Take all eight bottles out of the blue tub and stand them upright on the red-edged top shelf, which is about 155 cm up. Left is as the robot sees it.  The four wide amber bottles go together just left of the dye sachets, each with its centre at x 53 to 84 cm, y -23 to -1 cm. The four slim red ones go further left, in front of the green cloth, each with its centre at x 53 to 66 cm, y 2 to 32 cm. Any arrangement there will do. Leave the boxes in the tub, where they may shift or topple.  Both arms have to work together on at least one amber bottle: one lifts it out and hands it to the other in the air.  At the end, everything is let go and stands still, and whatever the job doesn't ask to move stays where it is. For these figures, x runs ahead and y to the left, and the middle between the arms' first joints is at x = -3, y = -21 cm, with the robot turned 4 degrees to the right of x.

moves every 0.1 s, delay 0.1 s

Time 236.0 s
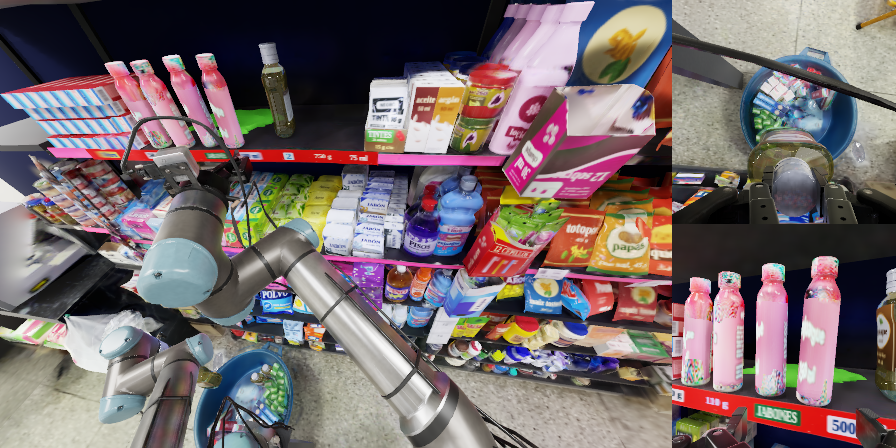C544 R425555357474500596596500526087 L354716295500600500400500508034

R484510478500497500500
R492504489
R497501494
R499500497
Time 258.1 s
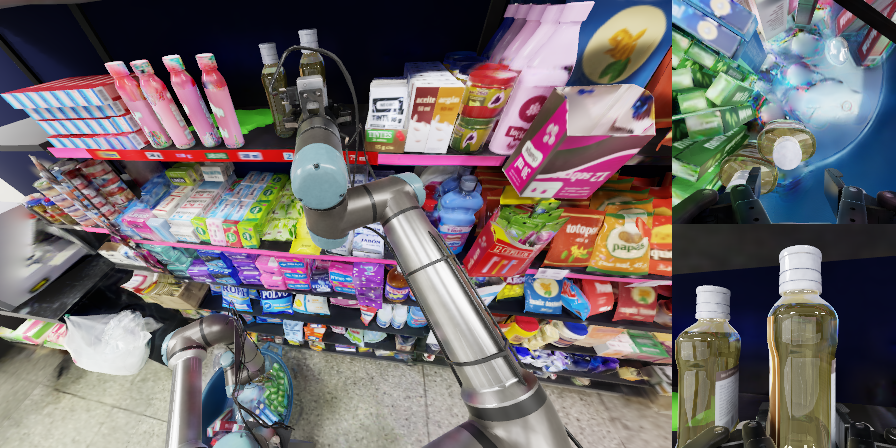C544 R483541391493500600600500507052 L340882326500600500400500505056

L501502498
L501501499
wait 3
R500501502 L500504500
R500501504 L500508500
R500502506 L500512500
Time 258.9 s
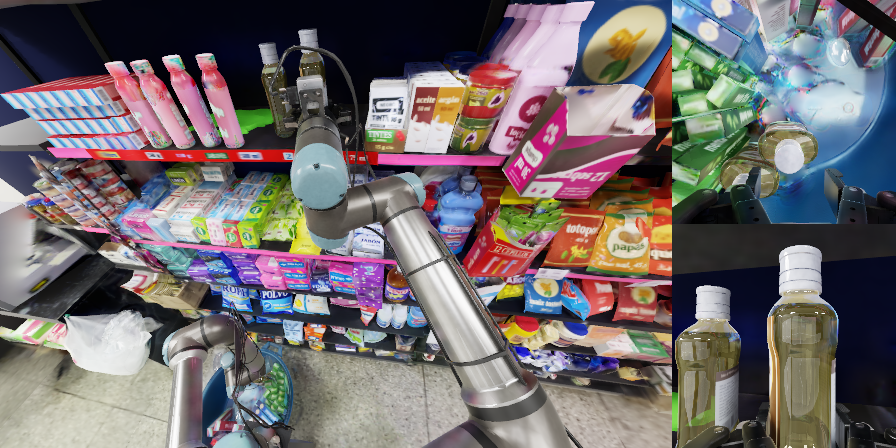C544 R483541390493500600600500507052 L340883325500600500400500505056

R500503508 L500515500
R500504509 L500516500
R499504509 L500517500
R499504509 L500517500
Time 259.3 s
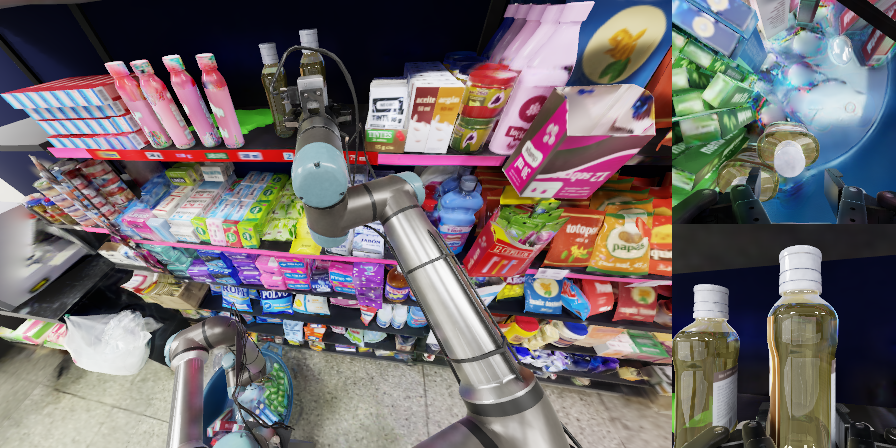C544 R483541392493500600600500507052 L340886325500600500400500505056

R499504509 L500517499
R499504509 L500517499
R499504509 L500517499
R500503509 L500517500
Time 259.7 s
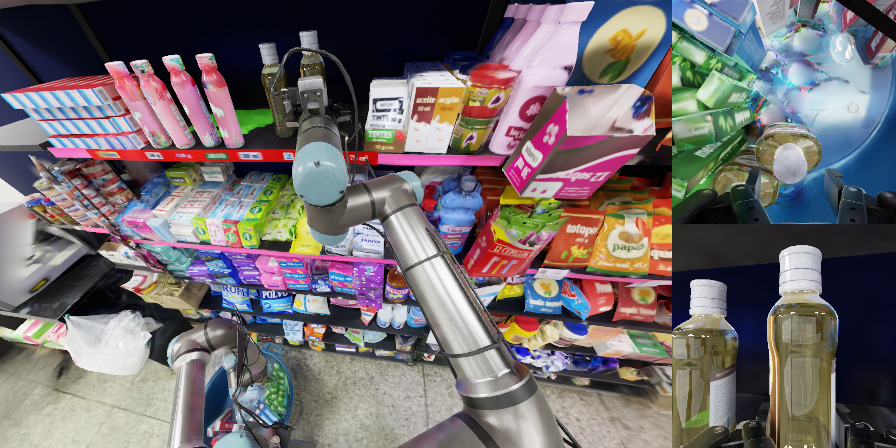C544 R483542394493500600600500507052 L340891325500600500400500505056

R500503510 L500517500
R500503510 L499517500
R499504510 L500517500
R499504510 L500517500
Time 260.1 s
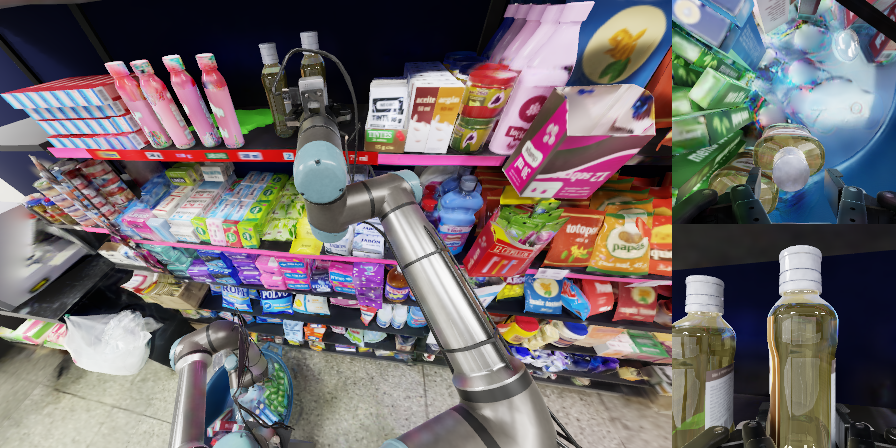C544 R483542396493500600600500507052 L340895325500600500400500505056

R499505509 L500517500
R499504509 L500517500
R499504509 L500517500
R499504509 L500517500
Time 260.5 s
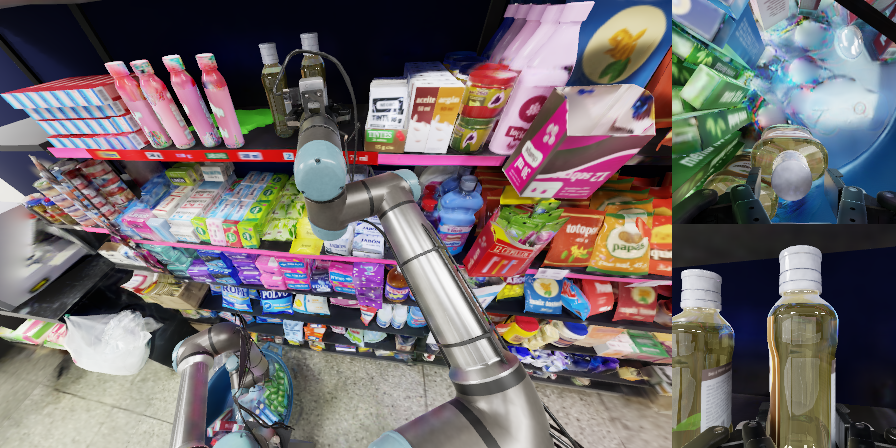C544 R483543398493500600600500507052 L340899325500600500400500505056

R499504510 L500517500
R499505510 L500514499500500500460
R499505510 L500510499500500500460
R499505510 L500506500500500500460
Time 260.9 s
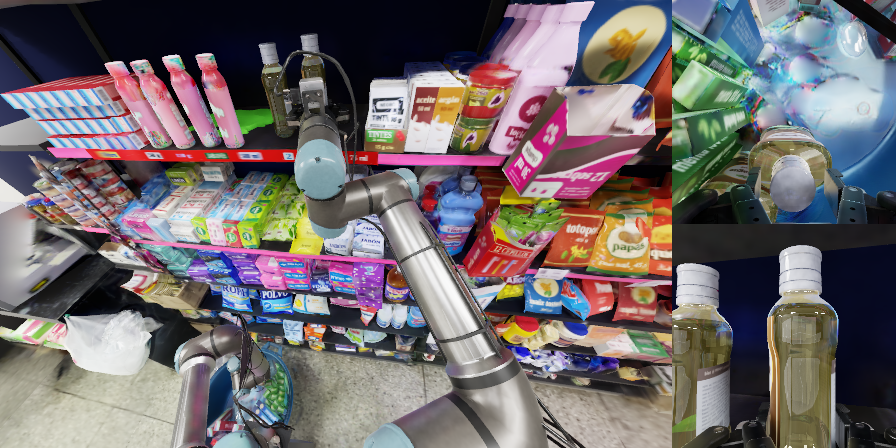C544 R483543400493500600600500507052 L340902325500600500400500505056

R500504510 L500503500
R500505507 L499502500500500500460
R500506505 L500498499500500500465
R500507504 L500493499499500500465
